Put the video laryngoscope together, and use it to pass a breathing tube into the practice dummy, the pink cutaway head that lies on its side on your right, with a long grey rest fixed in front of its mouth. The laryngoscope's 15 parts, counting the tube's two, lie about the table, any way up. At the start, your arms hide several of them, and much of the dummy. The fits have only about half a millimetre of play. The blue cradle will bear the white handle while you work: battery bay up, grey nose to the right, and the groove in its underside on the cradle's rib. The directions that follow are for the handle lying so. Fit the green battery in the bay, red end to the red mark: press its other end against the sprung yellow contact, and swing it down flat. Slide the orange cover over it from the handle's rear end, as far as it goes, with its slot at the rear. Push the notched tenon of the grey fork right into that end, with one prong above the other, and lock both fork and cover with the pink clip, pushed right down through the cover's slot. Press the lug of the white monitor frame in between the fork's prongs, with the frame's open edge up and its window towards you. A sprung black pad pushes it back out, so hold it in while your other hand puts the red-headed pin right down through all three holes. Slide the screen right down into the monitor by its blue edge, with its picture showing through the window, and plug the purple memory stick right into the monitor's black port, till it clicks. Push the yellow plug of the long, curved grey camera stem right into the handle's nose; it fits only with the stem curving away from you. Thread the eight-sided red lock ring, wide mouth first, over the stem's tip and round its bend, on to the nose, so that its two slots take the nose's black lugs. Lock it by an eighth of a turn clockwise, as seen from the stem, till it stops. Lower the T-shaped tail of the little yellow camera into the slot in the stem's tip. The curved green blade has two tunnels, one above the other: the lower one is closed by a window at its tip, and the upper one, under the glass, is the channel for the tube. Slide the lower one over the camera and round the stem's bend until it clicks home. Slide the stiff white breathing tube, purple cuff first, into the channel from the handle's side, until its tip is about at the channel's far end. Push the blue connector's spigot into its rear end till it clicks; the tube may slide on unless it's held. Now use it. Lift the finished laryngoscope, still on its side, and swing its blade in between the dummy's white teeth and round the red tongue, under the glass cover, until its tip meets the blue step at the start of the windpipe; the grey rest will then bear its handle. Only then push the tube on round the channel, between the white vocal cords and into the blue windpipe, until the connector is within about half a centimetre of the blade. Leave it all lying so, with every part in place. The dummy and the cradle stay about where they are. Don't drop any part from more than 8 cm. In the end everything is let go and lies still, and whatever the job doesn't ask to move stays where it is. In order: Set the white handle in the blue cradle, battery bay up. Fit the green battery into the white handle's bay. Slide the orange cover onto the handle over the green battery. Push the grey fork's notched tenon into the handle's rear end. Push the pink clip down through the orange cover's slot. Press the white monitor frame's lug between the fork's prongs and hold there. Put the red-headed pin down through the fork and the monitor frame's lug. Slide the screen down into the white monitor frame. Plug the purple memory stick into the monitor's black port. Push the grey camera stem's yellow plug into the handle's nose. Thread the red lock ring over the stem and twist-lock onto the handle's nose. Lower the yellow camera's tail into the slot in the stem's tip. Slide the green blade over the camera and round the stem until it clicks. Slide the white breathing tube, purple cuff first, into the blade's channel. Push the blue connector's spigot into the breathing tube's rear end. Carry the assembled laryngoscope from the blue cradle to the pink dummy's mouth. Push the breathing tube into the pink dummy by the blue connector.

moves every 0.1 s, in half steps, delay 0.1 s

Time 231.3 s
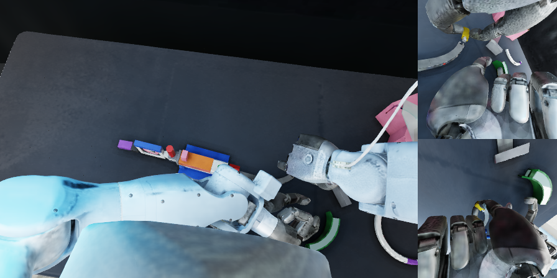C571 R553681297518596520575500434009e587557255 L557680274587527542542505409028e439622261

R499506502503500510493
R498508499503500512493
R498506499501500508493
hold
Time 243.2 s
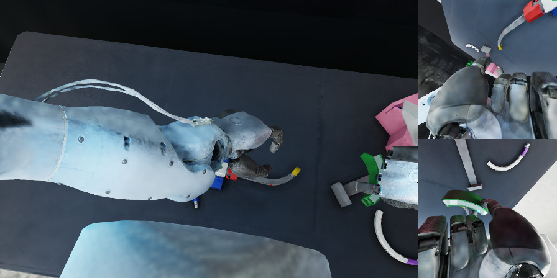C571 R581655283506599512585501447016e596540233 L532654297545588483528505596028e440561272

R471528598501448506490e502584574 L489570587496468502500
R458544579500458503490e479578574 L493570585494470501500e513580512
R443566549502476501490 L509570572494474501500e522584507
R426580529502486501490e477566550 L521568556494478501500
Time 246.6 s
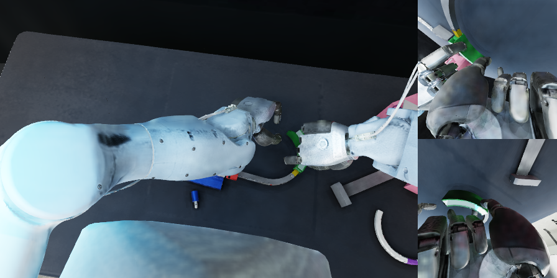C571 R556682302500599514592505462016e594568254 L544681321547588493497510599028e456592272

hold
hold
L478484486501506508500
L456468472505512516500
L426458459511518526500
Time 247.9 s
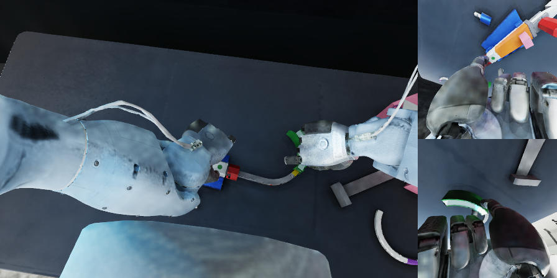C571 R556682302500599514592505462016e594568253 L508672298500600499526500597041e446558271

L501504498
hold
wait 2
L501510498
L501520498
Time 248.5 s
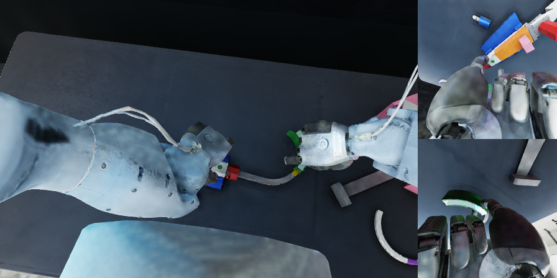C571 R556682302500599514592505462016e594568253 L507674298499600500527500596041e449559271

L501530498
L500536500
L500530500
L500522500
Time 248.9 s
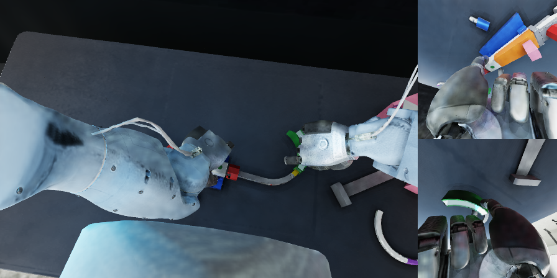C571 R556682302500599514592505462016e594568253 L508680298500600500527500596041e451564272

L500512500500500500489
L500504500500500500489
L500500500500500500495
hold
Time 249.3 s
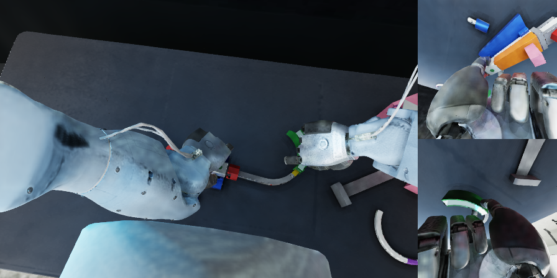C571 R556682302500599514592505462016e594568253 L508683298500600500527501596031e451566273

hold
hold
L500500500500500500469
L500500500501500498469
L500500500500500500475
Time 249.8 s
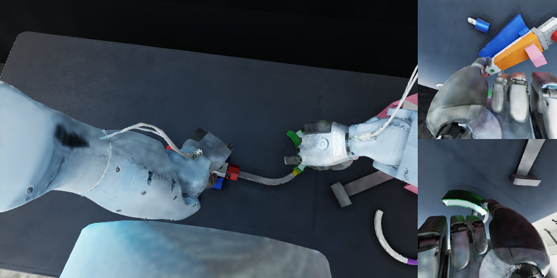C571 R556682302500599514592505462016e594568253 L508683298500600500527500596028e451566273

L500500500500500500475
L500500500500500500475
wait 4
R495500494497510500490
R491498488497520500490
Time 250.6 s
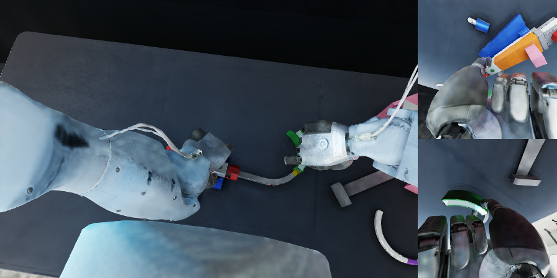C571 R556682302500599514592505461016e595568253 L508683298500600500527500596028e451566273

R492498487498522499490
R494500488500522500490
R492500487500524500490
R492500487498524499490
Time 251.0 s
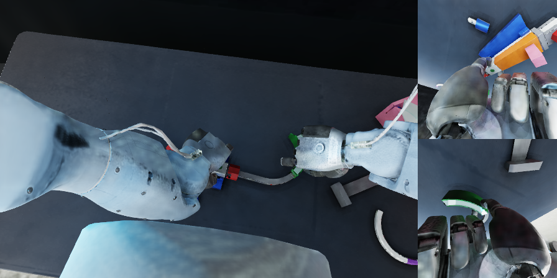C571 R554681299502599513584505446016e596566251 L508683298500600500527500596028e451566273

R492500487498524499490
R491500488500526500490
R491500488500526500490
R491498488500526500490
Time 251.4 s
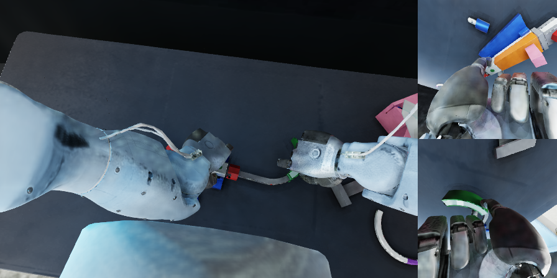C571 R552681296505599512573505432016e598565249 L508683298500600500527500596028e451566273

R495498494500514500490
hold
hold
hold
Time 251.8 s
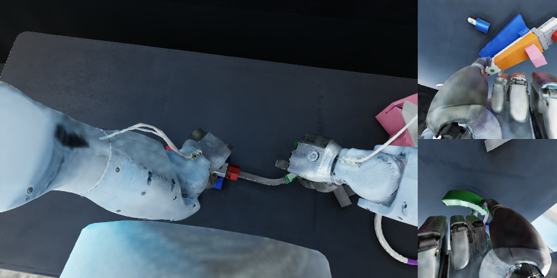C571 R551681295505599511567505426016e599565248 L508683298500600500527500596028e451566273

R495500496500510500490
R490500493499522502490
R489500492499526502490
R489500492498524499490
R487500490498524499490
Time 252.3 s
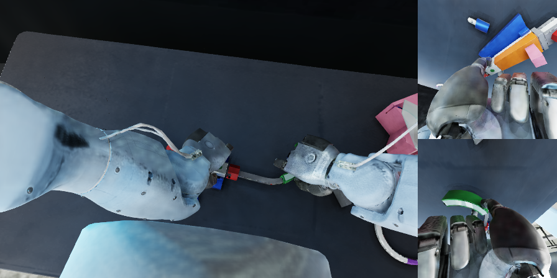C571 R549681294507599510555505416016e600565248 L508683298500600500527500596028e451566273

R486500492500524500490
R486502492500524500490
R486502492497524500490
R486500492497524500490
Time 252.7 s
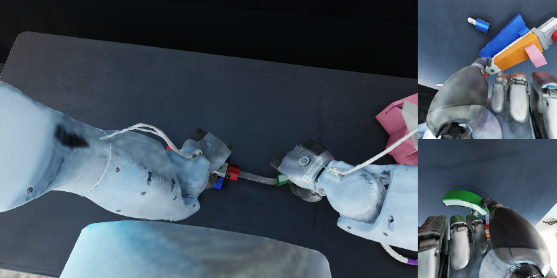C571 R546681292508599508538504408016e600566248 L508683298500600500527500596028e451566273

R485500494500524500490
R491500496500514500490
hold
hold
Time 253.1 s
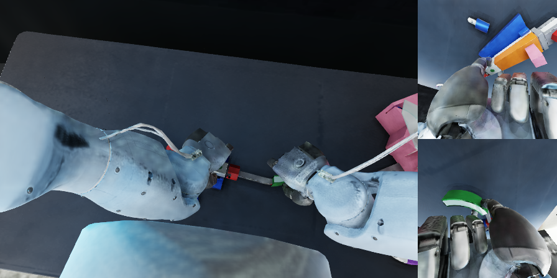C571 R544681291509599506526504404016e599568249 L508683298500600500527500596028e451566273

hold
R496500499498508499490
R490500500498518499490
R487500498500520500490
R487500498500520500490
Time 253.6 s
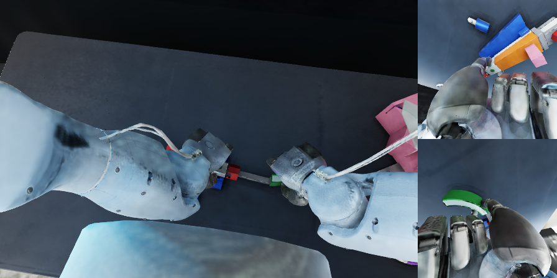C571 R543681291510599505518503402016e596567251 L508683298500600500527500596028e451566273

R487502498500520500490
R487500498500520500490
R492496501502508497490e368440548
R495498504
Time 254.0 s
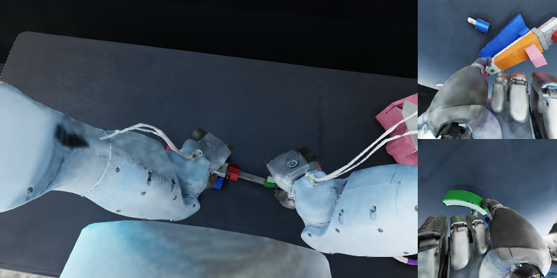C571 R541681290510599502503502400016e579559260 L508683298500600500527500596028e451566273

hold
hold
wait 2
R500500500500500500516
R500500500500500500516
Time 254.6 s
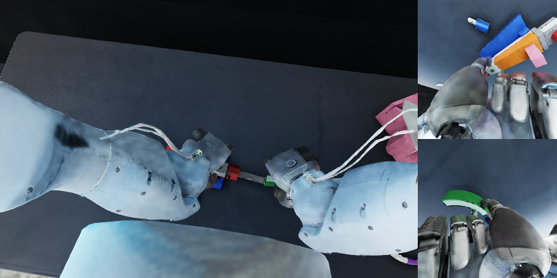C571 R541681291511599503504503400016e575557261 L508683298500600500527500596028e451566273

R500500500500500500512
hold
hold
hold
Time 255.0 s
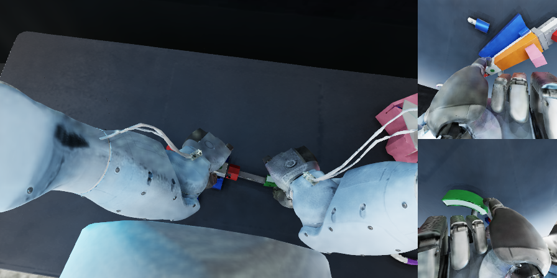C571 R540681291510599503504503400027e575557261 L508683298500600500527500596028e451566273

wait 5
L500500500500500500516
L500500500500500500516
L500500500500500500515
hold
hold
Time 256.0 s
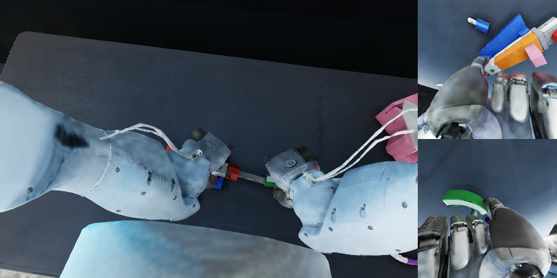C571 R540681291510599503504503400027e575557261 L508683298500600500527500596038e451566273

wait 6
R508486499 L500486500
R517472498 L500474500
R525450496 L499464502
R528434496e492426461 L500458500
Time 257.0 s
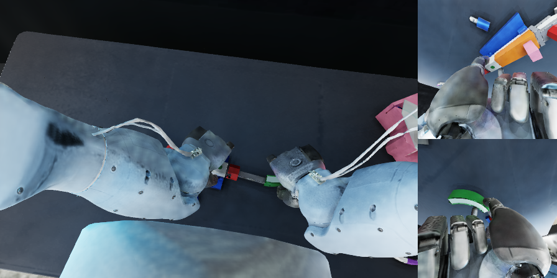C571 R543677290511599503504503400027e576553258 L508679298500600500527500596038e450563272

R555456487500476500500e490438467 L503466502
R578484476501454498500 L503476502
R594504468501446498500 L503490500
R600512467500442500500
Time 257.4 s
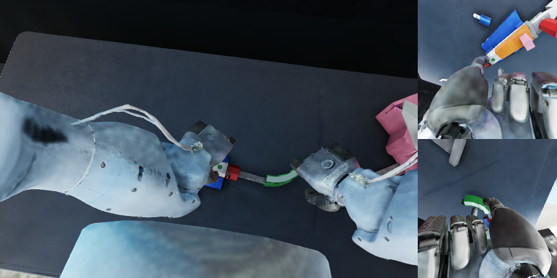C571 R556670287510599505526503404027e578544252 L508673298500600500527500596038e449558271

R604516465498440499500
R602518464500440497500e580526467 Le512494497
R602522464500442497500e595534457 Le512492497
R604526465501444498500
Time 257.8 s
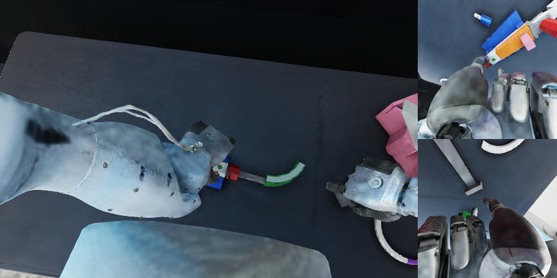C571 R577673279508599510566502425027e589548248 L508673298500600500527500596038e450557271

R588530469500448500500
R576534472498456499500e566552462
R555528477498468499500e565544454
R540522483500478500500
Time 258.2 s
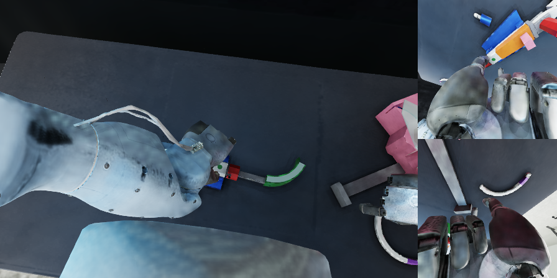C571 R595679273506599512589500454027e602557242 L508673298500600500527500596038e450557270

R518510493500488500500
R504502498e510506490
Re507504490
hold
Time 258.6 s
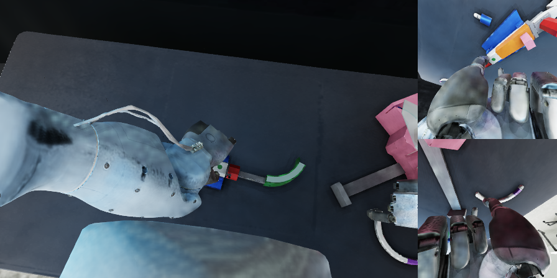C571 R599681272505599512592500461027e606560238 L508673298500600500527500596038e450557270

hold
hold
R500512500
R502522501
R502534501e527538480
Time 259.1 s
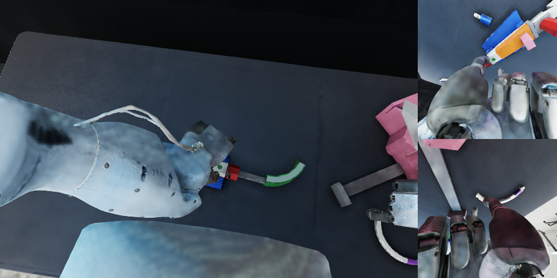C571 R599683272505599512592500460027e607562237 L508673298500600500527500596038e450557270

R500540503e532548474
R501534498
R500526500
R500516500500500500485
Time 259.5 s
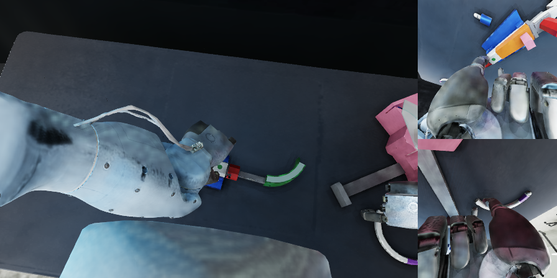C571 R599690273505599512592500460027e611569235 L508673298500600500527500596038e450557270

R498510499500500500485e517518478
R500504500500500500480e516514475
R501502498500500500488
R501500498500500500492
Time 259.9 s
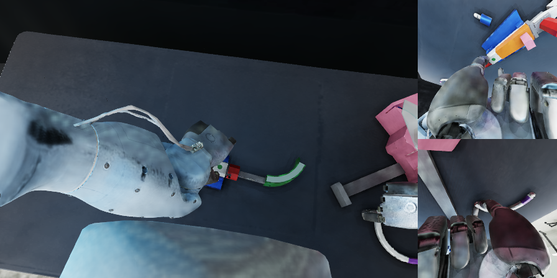C571 R599692273505599512592500460010e613572232 L508673298500600500527500596038e450557270

R501500498500500500492
R498500499500500500492
R498490499
R500480500
R500472500
R500466500e510484470
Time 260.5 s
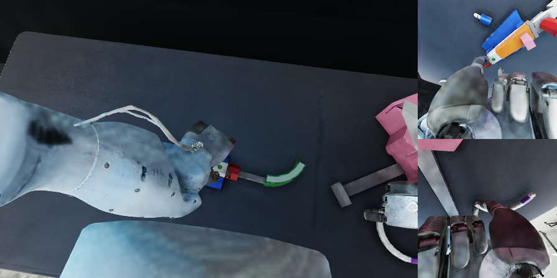C571 R599689273505599513592500460010e614570231 L508673298500600500527500596038e450557270

R500472500e512490471
R500482500
R500492500
hold
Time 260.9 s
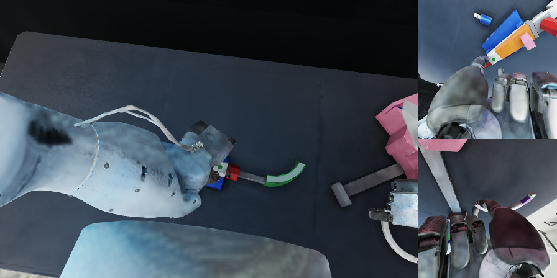C571 R599684273505599513592500460010e615567227 L508673298500600500527500596038e450557270

hold
hold
R501478518 L509478492506510495500
R504456538 L518456483511520488500
R483448562500504500492 L529446474517532480500
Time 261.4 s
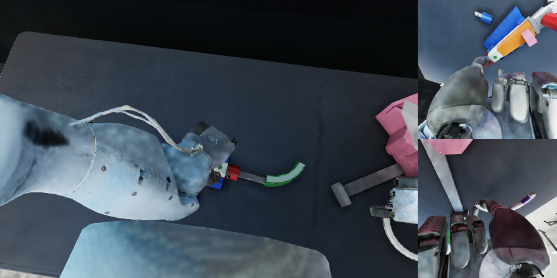C571 R599681275505599512592500460010e614566228 L510670296503600503532497595038e450555270

R459448574500508500492 L537446468522542477500
R431466575502512501492 L539466464522546477500
R410484573500516503492 L539484464522546477500
R400494570499518502492 L540502463521546476500e501536516
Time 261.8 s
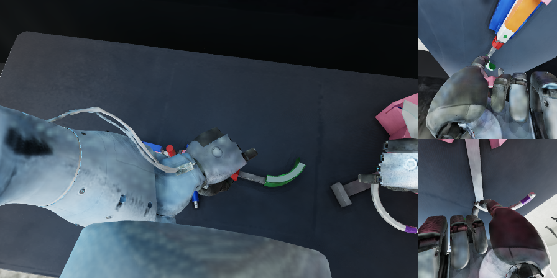C571 R588672291505599512588501453010e608561236 L517661290523596515557475578038e450551268

R395496569500518500492 L540514463522546474500e495554524
R394496571502520501492 L534532468520538477500
R395496569500520503492 L530548470516534482500
R395496569500518503492 L521544478512524487500e432604524
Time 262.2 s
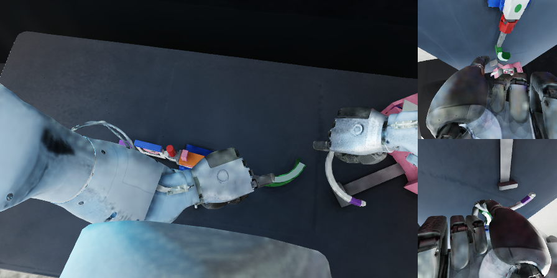C571 R566671306506599512580503440010e599560247 L525665282544588519572453551039e450562272

R394496571502518501492 L512536487508516489500e449582511
R394496571500520500492 L506520495504508495500
R395496569499520502492 L501506498
R402504557500516503492 Le466520499
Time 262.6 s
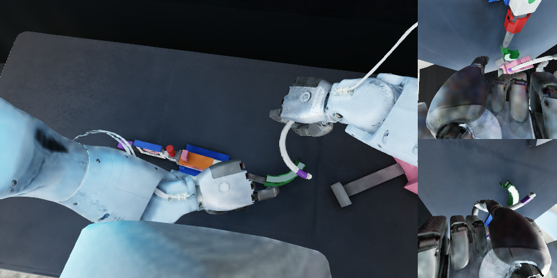C571 R547670320506599511571503430010e589563256 L528671280551584518574446541039e441576275

R409512544502514501492 Le454530498
R440532507500510500492 L497502500
R465548474
R485546466 Le470522497
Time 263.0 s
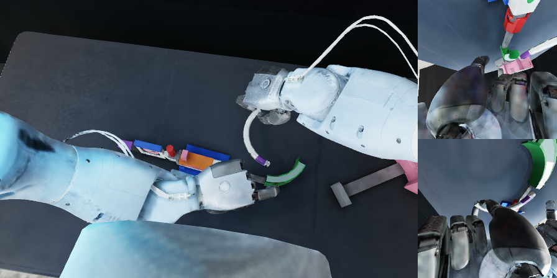C571 R529674327506599511563504422010e578568263 L528671280551584518574446541039e435580274

R493536470 Le459530494
R498520483 L496502502
R498506496
hold
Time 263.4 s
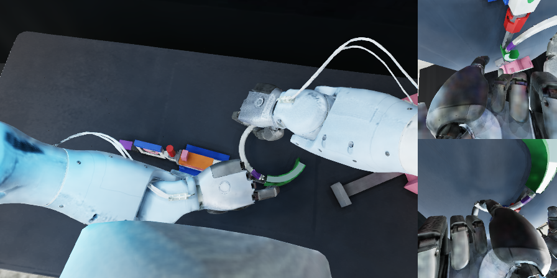C571 R527680322507599510563504422010e577571264 L528671280551584518574446541039e431583274

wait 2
R495498496502492501492
R492498491502484501492
R492500491501482498492
R492500491501482498492
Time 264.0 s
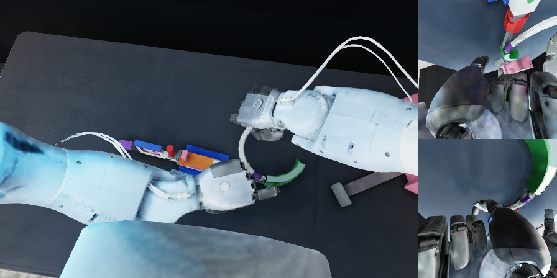C571 R526680321505599512568505427010e577571264 L528671280551584518574446541039e431583274

R492498491500482500492
R493498492500482500492
R496500495500488500492
hold
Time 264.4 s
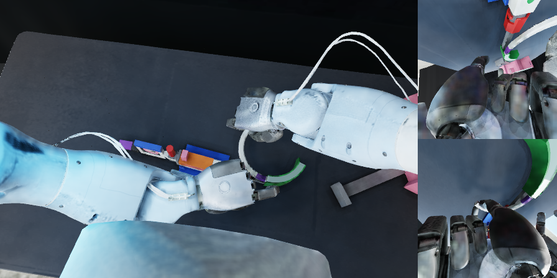C571 R524680319504599512577505436010e576571264 L528671280551584518574446541039e431583274

hold
hold
R498500496500492500492
R497500490502484501492
R495500486502478501492
